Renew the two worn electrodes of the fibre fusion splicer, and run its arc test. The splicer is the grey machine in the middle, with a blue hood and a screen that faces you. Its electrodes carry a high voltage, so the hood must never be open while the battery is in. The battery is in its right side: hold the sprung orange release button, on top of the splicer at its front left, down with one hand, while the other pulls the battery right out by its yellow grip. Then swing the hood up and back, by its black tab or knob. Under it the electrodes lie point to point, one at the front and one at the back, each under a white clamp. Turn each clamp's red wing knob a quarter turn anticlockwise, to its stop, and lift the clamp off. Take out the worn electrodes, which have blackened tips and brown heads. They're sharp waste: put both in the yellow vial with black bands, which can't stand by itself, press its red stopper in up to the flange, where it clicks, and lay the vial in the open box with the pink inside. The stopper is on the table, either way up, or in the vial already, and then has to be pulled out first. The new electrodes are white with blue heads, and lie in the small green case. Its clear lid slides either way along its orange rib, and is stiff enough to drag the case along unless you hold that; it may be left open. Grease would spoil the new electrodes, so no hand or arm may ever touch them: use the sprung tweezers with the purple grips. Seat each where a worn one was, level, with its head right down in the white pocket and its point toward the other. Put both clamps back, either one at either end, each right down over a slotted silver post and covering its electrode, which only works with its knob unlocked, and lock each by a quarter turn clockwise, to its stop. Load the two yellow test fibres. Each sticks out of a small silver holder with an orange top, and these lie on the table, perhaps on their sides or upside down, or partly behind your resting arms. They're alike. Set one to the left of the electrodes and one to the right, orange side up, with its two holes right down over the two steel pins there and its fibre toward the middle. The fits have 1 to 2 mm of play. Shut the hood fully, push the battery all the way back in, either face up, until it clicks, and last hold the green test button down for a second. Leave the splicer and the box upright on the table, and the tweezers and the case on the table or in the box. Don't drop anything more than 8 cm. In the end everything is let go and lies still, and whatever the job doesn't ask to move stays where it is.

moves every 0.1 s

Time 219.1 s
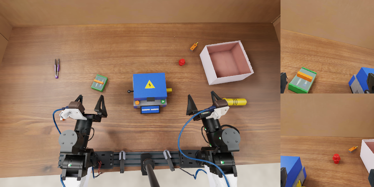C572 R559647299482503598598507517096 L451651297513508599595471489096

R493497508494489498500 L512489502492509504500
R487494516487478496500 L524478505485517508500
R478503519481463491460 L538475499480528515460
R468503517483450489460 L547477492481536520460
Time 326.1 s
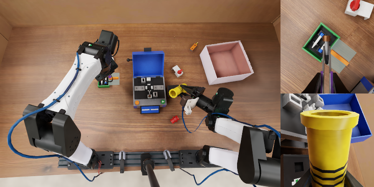C572 R545673313430531564520422559034 L458662328481596523575499566015

L440513503499477500500
L440516503498477500500
L441519504497477500500
L441519506497477499500
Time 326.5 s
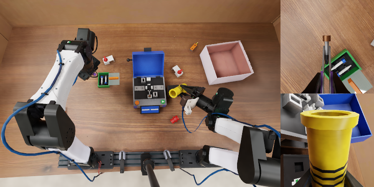C572 R545673313430531564520422559034 L439665330477596515557501582015

L441515509499477499500
L441512509500477499500
L442514508500477499500
L443517507499477499500
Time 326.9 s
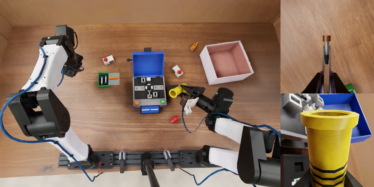C572 R545673313430531564520422559034 L420669335474596509535500594015

L451520504498480499500
L459522502499482499500
L471525500499486499500
L478527499499489499500
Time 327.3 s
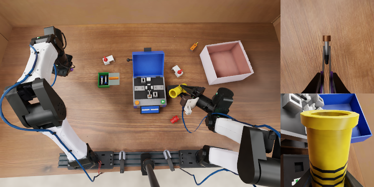C572 R545673313430531564520422559034 L409676336474597503519502598015

L485526501500493500500
L490525499500496500500
L493522495499497499500
L495523490497498499500
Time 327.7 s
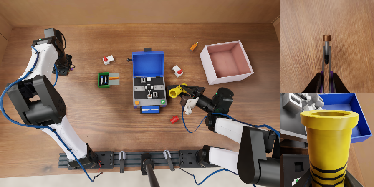C572 R545673313430531564520422559034 L407680339473596506517498599015

L496522488496498499500
L496521488496498499500
L496517488496498499500
L496516489496498499500
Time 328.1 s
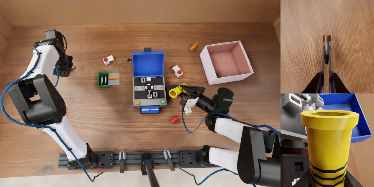C572 R545673313430531564520422559034 L407682339473596506517499599015

L496515489496498499500
L496515489496498499500
L495514489496498499500
L495513489496498499500
L496511491497498499500
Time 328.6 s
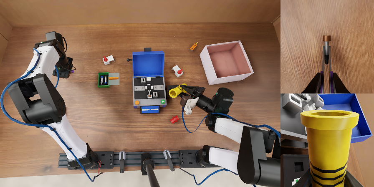C572 R545673313430531564520422559034 L406684337474596503516501599015

L498507494
L499503498
hold
L500500500500500500504
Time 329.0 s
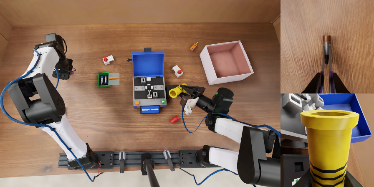C572 R545673313430531564520422559034 L406685336474597502515502599015

hold
hold
hold
hold
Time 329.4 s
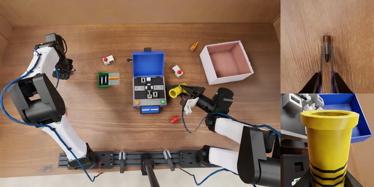C572 R545673313430531564520422559034 L406685336474597502515502599019

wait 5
L498488505503500501500
L497477510506500502500
L497474510506500502500
L497470510506500502500
L497461510506500502500
L497454509506500502500
L498468505504500501500
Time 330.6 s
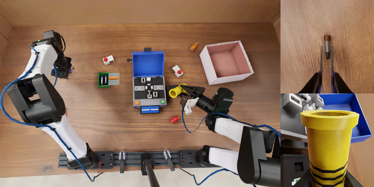C572 R545673313430531564520422559034 L406681336474597501515503599019

L500485501502500500500
L500489500
L500489501
L500489501
L500489501
L500489501
L500489501
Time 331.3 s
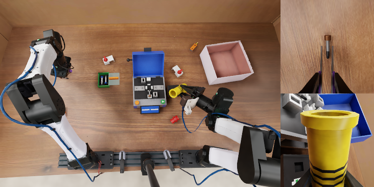C572 R545673313430531564520422559034 L406681336474597500515504599019

L500489502
L500489503503500501500
L500489503503500501500
L500490503503500501500
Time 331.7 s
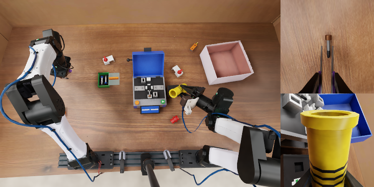C572 R545673313430531564520422559034 L406679336474597501515503599019

L500493503
L500497502
L500499502
hold
hold
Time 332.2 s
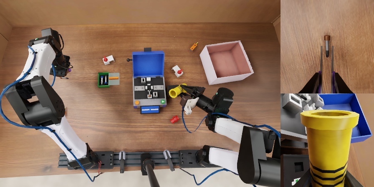C572 R545673313430531564520422559034 L406678336474596502515502599019

L501498501
L502497501500499500500
L502498501
hold
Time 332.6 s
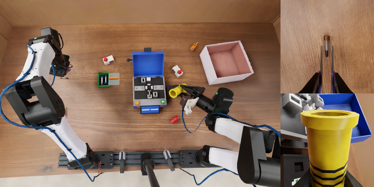C572 R545673313430531564520422559034 L406677336474596502513501599019

hold
hold
L502507499
L503513499
L503516497
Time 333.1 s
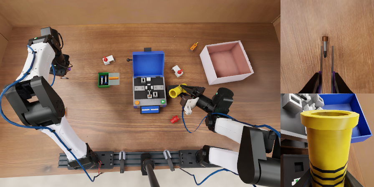C572 R545673313430531564520422559034 L405677337473596504513500599019

L503519494498501499500
L504519493497501499500
L504517493497501499500
L503515494497501499500
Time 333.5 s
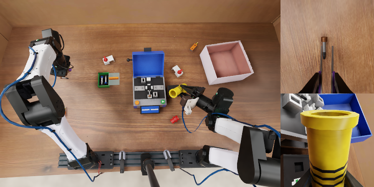C572 R545673313430531564520422559034 L405679337473596504513499599019

L503514493497501499500
L503513493497501499500
L504513493496501499500
L503512494497501499500
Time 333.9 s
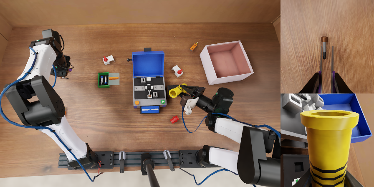C572 R545673313430531564520422559034 L406680337473596504513499599019

L503512494497501499500
L503511495497501499500
L502508497
L502506499
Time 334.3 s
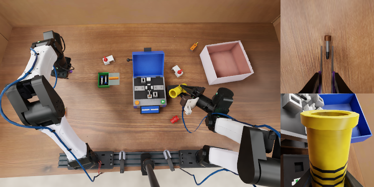C572 R545673313430531564520422559034 L406681336474596503513501599019

L502505499
L502505499
L501504500
L501504500
L501503500
L501503500
L501503500
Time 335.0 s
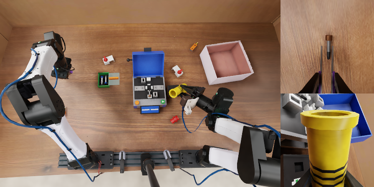C572 R545673313430531564520422559034 L406682335474597502513502599019

hold
hold
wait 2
L501505502
L501511503
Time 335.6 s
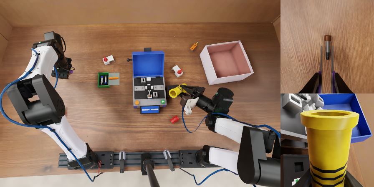C572 R545673313430531564520422559034 L406683336474596502513501599019

L502512501
L502511498499501500500
L501507499
L500504499
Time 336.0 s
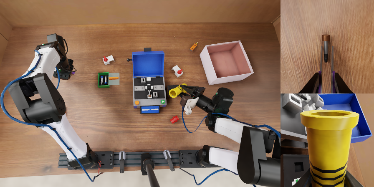C572 R545673313430531564520422559034 L406687336474596502514501599019

L500502499
L500502499
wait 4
L500500499500500500495
L500500499500500500495
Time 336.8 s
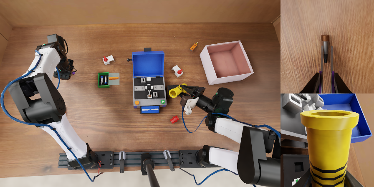C572 R545673313430531564520422559034 L406687336474596502514501599017

L500500499499500500495
hold
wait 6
L498488506504500501500
L497476512507500501500
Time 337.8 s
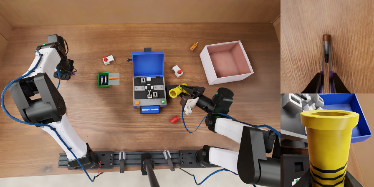C572 R545673313430531564520422559034 L406687336474596502514502599015

L497473511507500501500
L497470511507500501500
L498465508506500501500
L498458507506500501500
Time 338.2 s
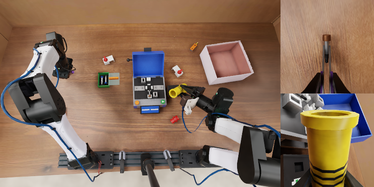C572 R545673313430531564520422559034 L406684336474597501514503599015

L509448505507505501500
L519441501508510501500
L534443497509519500500
L544449494509526499500
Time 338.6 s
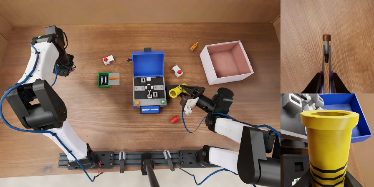C572 R545673313430531564520422559034 L413672335474596506527501596015

L551464484505531497500
L553476480502532497500
L553481479502533497500
L553481481502533497500
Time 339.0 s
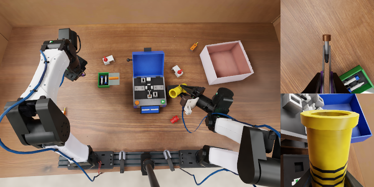C572 R545673313430531564520422559034 L430666328480597512557502582015

L553479481503533496500
L553480481503533496500
L554481478502533496500
L554483477501533497500
